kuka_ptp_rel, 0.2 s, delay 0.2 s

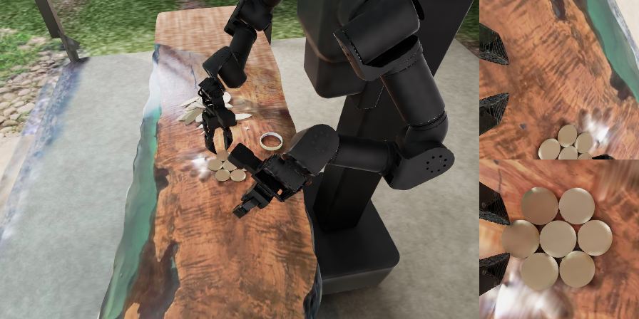R joints -27 -34 70 -103 32 40 65, 298 -71 12, -6 19 -98, 94 33 1, 40. L joints 31 20 4 -138 -33 59 -60, 279 252 113, 37 -31 -88, -64 -77 0, 40. Camera 371 778 917, -11 -65 -75, -99 17 0

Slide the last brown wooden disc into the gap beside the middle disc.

R: PTP_REL {A1 0.01, A2 -0.08, A3 -0.06, A4 -0.01, A5 -0.02, A6 -0.06, A7 0.02}
R: GRIP(39.5)
L: GRIP(43.4)
